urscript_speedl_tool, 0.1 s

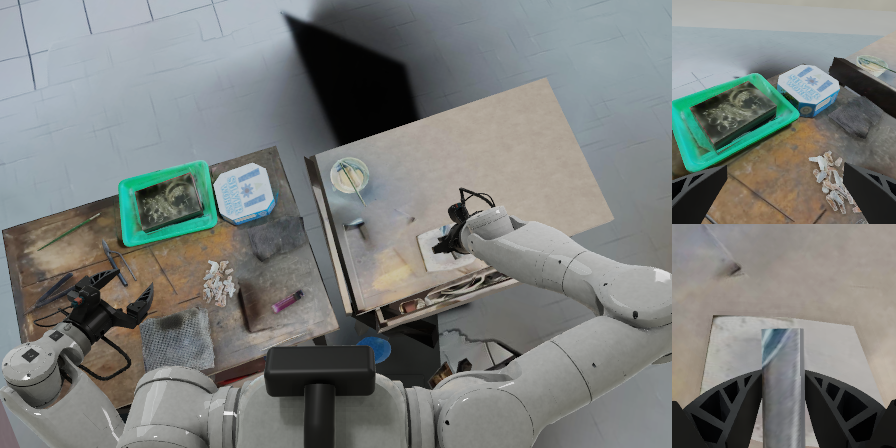R 272 1195 344, -11 96 26, 92 0 39, 25. L -428 1049 219, 33 57 75, 92 -4 -38, 90. Camera 1246, -1 95 31, 100 1 0

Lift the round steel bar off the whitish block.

speedl(in_tool([0.001, -0.094, 0.013, 0.03, 0.00, -0.01]), a=5) # right
rq_move(255) # right
speedl(in_tool([0.000, 0.000, 0.000, 0.00, 0.00, 0.00]), a=5) # left
rq_move(0) # left
